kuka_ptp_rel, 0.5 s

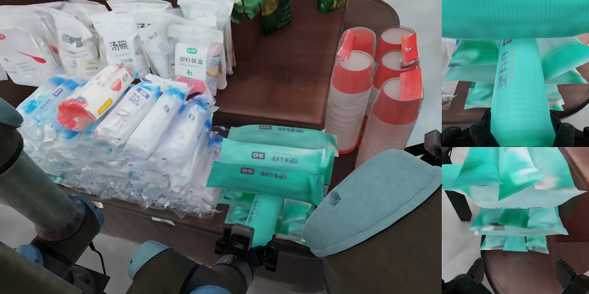R joints 55 -86 114 -91 -56 -311, 460 -359 277, 1 68 -74, 100 -2 -1, 88. L joints -8 -80 124 -126 -47 80, 253 -84 225, 69 -1 -72, -1 -100 0, 67. Camera -18 -220 965, 55 33 -77, 33 -93 -17

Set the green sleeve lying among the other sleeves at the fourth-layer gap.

L: PTP_REL {A1 3.40, A2 1.23, A3 -0.41, A4 -4.02, A5 0.32, A6 4.66}
L: GRIP(27.5)
